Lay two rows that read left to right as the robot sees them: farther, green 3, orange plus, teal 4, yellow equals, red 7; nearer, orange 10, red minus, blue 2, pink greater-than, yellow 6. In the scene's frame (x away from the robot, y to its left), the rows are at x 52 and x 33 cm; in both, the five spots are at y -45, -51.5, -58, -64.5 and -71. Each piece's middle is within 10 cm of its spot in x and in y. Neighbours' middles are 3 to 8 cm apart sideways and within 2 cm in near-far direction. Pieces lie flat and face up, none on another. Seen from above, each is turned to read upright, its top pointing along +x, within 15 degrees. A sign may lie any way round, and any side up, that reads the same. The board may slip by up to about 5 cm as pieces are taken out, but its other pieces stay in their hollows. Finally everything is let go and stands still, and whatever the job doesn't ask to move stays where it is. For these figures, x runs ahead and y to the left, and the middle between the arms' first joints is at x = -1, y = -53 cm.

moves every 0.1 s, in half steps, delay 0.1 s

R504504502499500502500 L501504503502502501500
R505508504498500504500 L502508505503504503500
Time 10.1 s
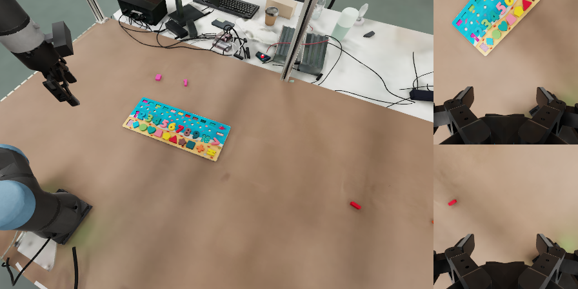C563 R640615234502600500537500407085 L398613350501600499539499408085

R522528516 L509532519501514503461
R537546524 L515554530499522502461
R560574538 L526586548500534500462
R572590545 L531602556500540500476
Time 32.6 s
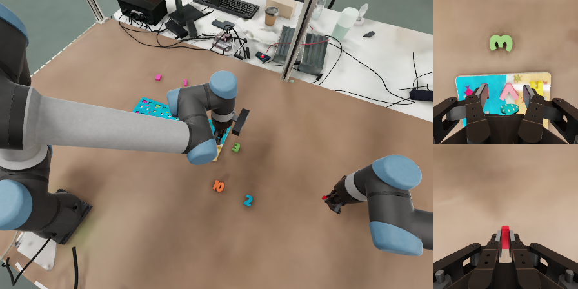C563 R593676289500600500445500416009 L501676351499600500458499409050

R349504513499492502491 L364492551501496498500
R350506511497492501491 L365492554
R349506513497492501491 L365492552
R348508512498492499491 L365494554501498498500
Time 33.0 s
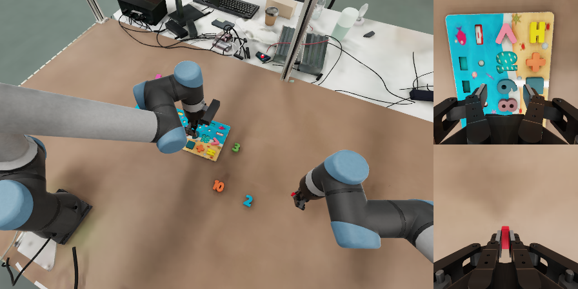C563 R566676292500600500449500414009 L477675360500600500460499408050

R349508513500492500491 L363494553
R350508511498492499491 L363494553501496498500
R353512510498492499491 L369496549
R355516511498494499491 L374498547
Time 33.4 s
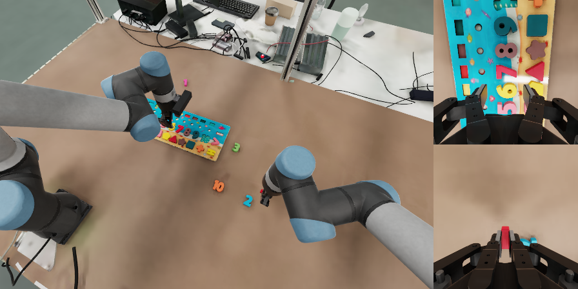C563 R539676294500600501454500411009 L453675369500600500461500408050

R380526508498494499491 L401504539502498501500
R399530508 L422508530
R441536501 L459512515
R463538500 L477516508
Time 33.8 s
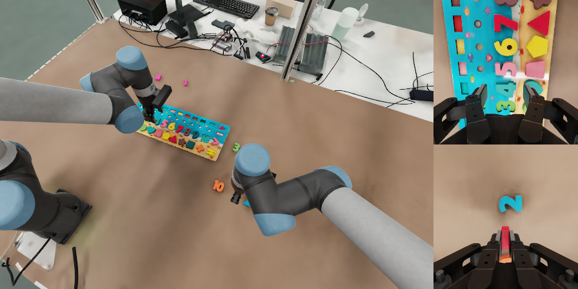C563 R518678296500600500457500410009 L436677375499600500463500407050

R490540498 L495514502
R494538498 L497512501
R501530498 L497504501
R500526496
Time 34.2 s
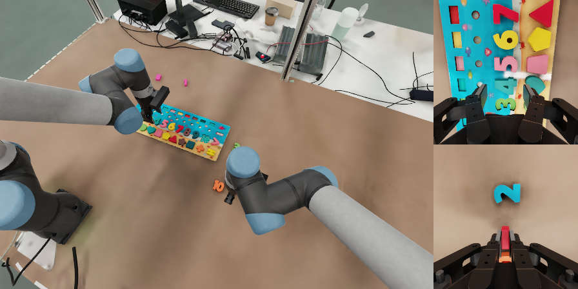C563 R515683297500600500457500410009 L434679376500600500462500407050

R500518496
R502516494
R502512494498498499514
R502512494498498499514
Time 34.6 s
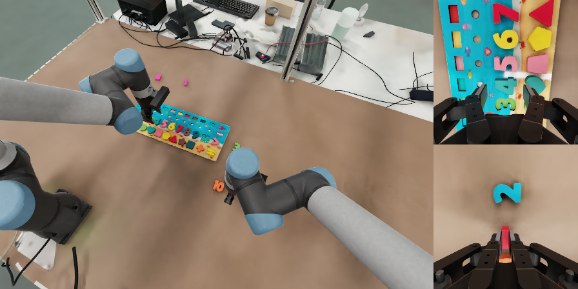C563 R515685297500600501457500410009 L434679376500600500462500407050

R502512496498500499514
R502512496498500499508
R502508496
R501504498
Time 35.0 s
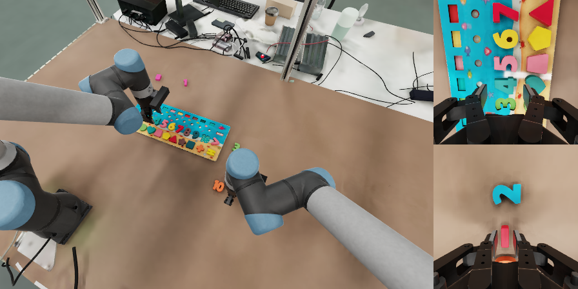C563 R515686297500600500458500409023 L434679376500600500462500407050

hold
hold
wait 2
R500480500 L500508500500500500493
R500460500 L501516498498500499493
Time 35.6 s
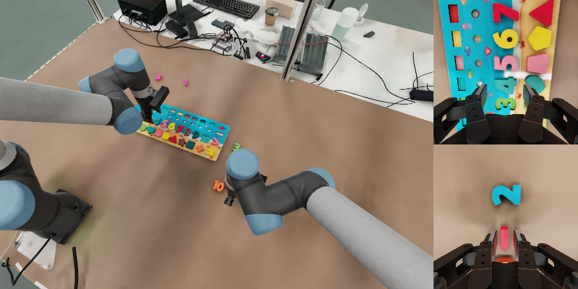C563 R515686296500600500458500409024 L434679376500600500463500407050

R500420500 L501526498498500499493
R499392502 L501532498
R515370495502500501540 L500532500
R531366489502500501540 L498530499
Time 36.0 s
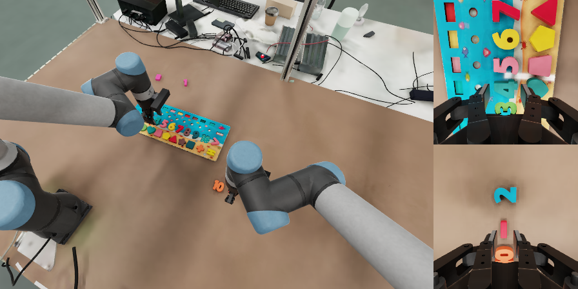C563 R515673296500600499458499409024 L434683376500600500463500407043

R569384475502500501540 L499522497
R597406465502500501540 L499516497
R626446453502500501538 L501508498
R636472449502500501527 L501506498
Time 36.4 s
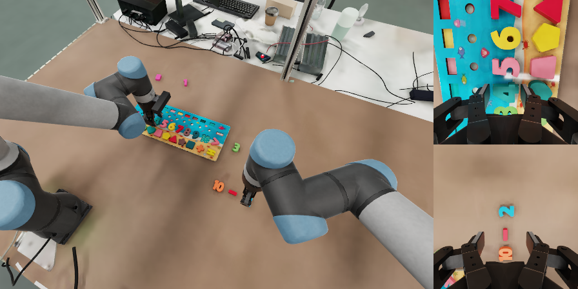C563 R528655291500600499458499409064 L434686376500600500463500407043

R643490443502500501515 L501504498500500500460
R645492444 L501502498500500500460
R643492443 L500500500500500500460
R642494445 L499498497499500502468
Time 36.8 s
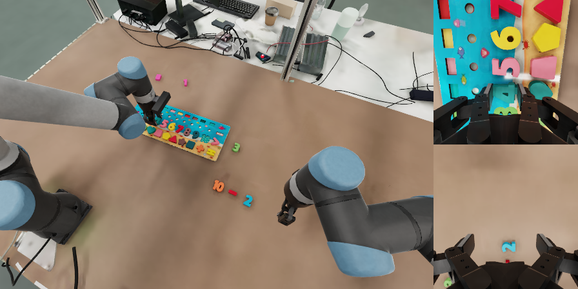C563 R553654281500600500458500409085 L434686376501600500463500407032

R642494445 L501492498500500500468
R642494445 L501488498500500500468
R643494443 L502476501
R643494443 L502470501
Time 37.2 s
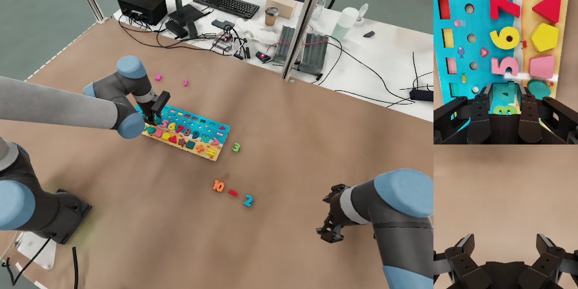C563 R579654271500600500458500409085 L434685376500600500463500407032

R643496443 L504466502
R643496443 L504470502
R641496444 L504482502
R639496443 L504490502
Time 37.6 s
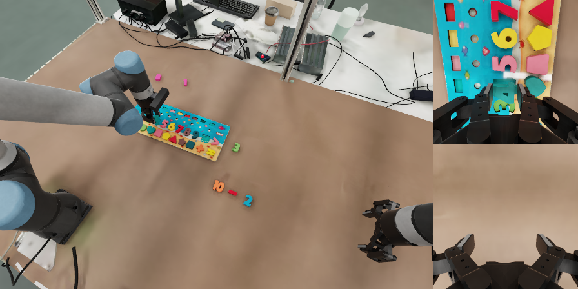C563 R605653261500600500458500409085 L434681376500600500463500407032

R615498453 L504496502
R595498460 L502496501
R556498476 L502496501
R532498485 L502496501
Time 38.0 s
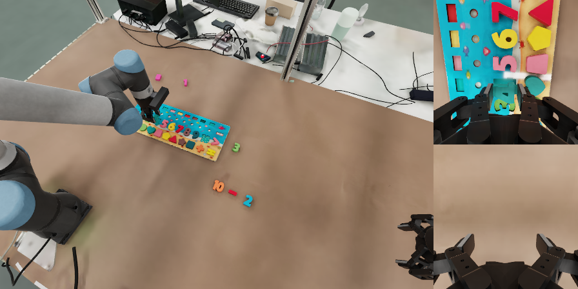C563 R625653253500600500458500409085 L434680376500600500463500407032

R507498494
R502498496
hold
hold
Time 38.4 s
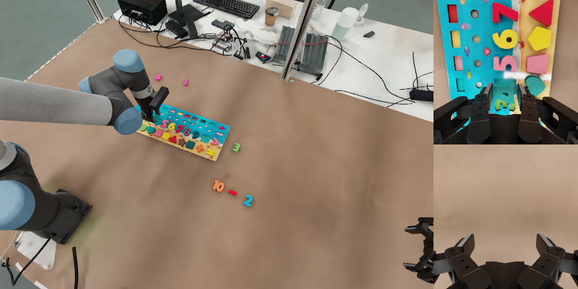C563 R628653252500600500458500409085 L434680376500600500463500407032

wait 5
L505498498
L512494496
L542490483
L568486472
L609488457
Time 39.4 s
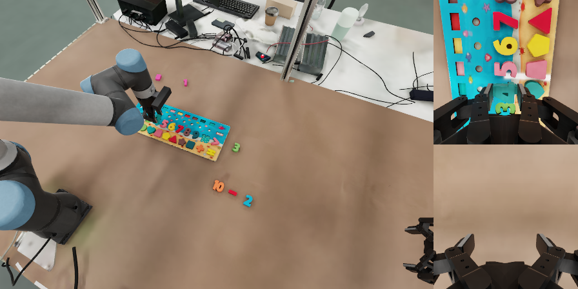C563 R627653252500600500458500409085 L438678374500600500463500407032

L632492449500502500490
L651498440
L652502438499504502490
L652504438
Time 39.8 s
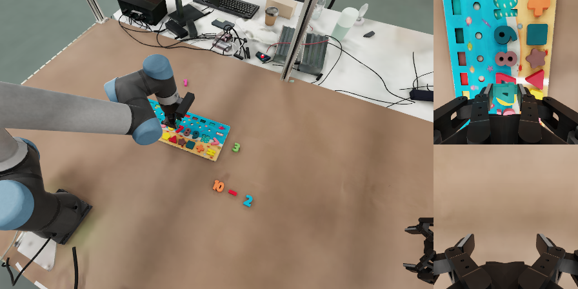C563 R627653252500600500458500409085 L462676365501600500462501408032

L651506440
L652506438
L652508438499502502490
L652508438
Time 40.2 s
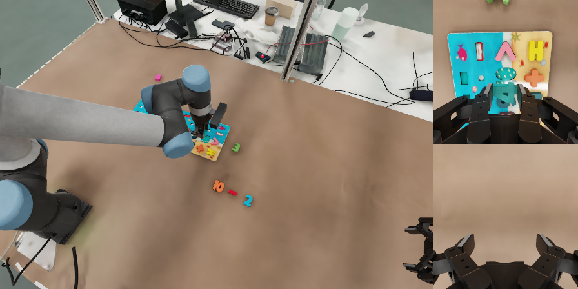C563 R627653252500600500458500409085 L490676354500600500461500408032

L651508440500504500490
L652508438
L652508438
L649512439
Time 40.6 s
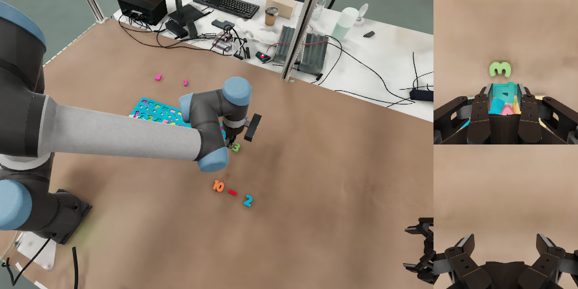C563 R627653252500600500458500409085 L518676343501600500459500409032

L646516442501502503490
L623526450
L602532458
L558538475
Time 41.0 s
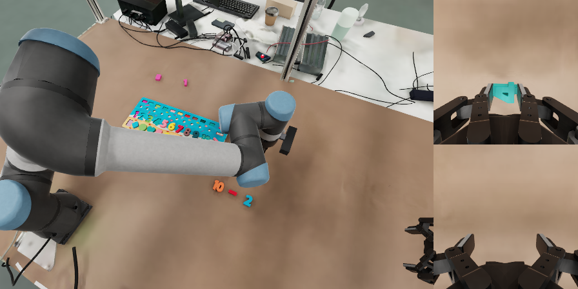C563 R627653252500600500458500409085 L543677333501600501458501409032

L533540488
L506540496
L503538499
L498530499
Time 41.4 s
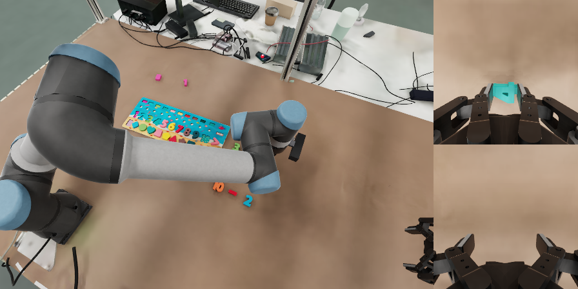C563 R627653252500600500458500409085 L549682330501600500458501409032

L497526501
L497518501
L496516500
L496514500499502502517
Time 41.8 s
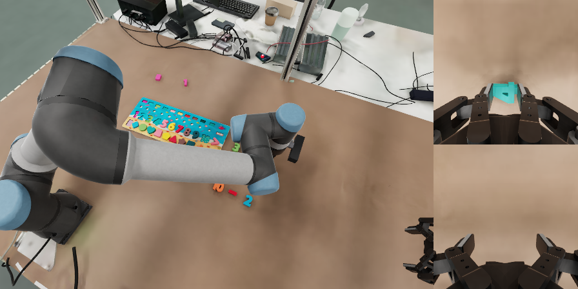C563 R627653252500600500458500409085 L549685330501600501458501409032

L496512500499500502517
L497512501499500502517
L497510501499500502512
L497508501
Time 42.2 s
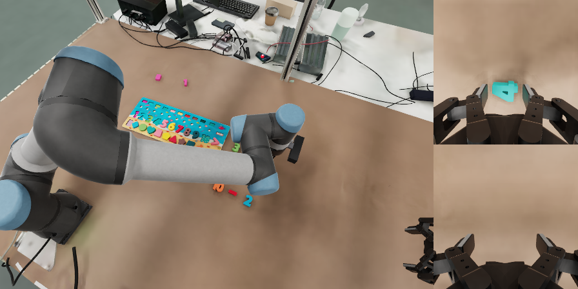C563 R627653252500600500458500409085 L549686330500600500458500409049

L499504502
hold
hold
hold
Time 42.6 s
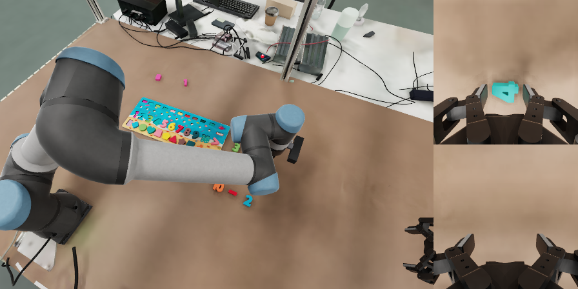C563 R627653252500600500458500409085 L549686330500600500457500410049

hold
L500488500
L500476500
L495454502
L490438502
L462438508
L436448512501498498500
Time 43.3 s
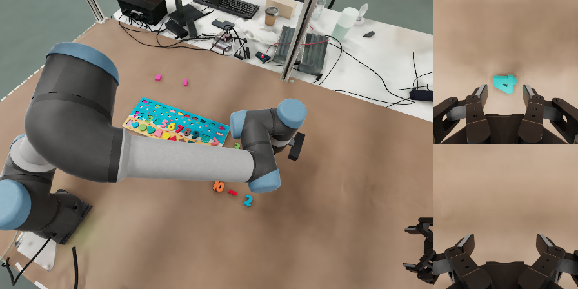C563 R627653252500600500458500409085 L547680331499600500457500410049

L396470519
L377480524501496498500
L358490527
L356490528501496498500
